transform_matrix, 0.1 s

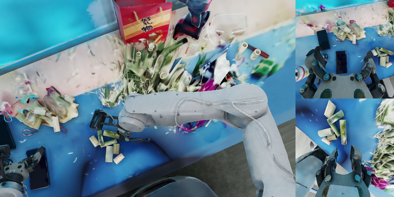R 383 20 85, -1 26 -97, 78 -60 -17, 40. L 447 352 179, 76 -21 -62, -24 -97 3, 121. Camera 226 -12 1148, 22 -10 -97, -40 -91 0
right matrix: 0.627 0.779 -0.007 0.383 0.753 -0.604 0.260 0.020 0.198 -0.169 -0.966 0.085; gripper: 0.040
left matrix: 0.603 -0.239 0.761 0.447 -0.124 -0.971 -0.207 0.352 0.788 0.030 -0.615 0.179; gripper: 0.121

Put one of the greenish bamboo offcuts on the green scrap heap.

right matrix: 0.614 0.789 -0.018 0.379 0.768 -0.592 0.243 0.021 0.180 -0.163 -0.970 0.080; gripper: 0.039
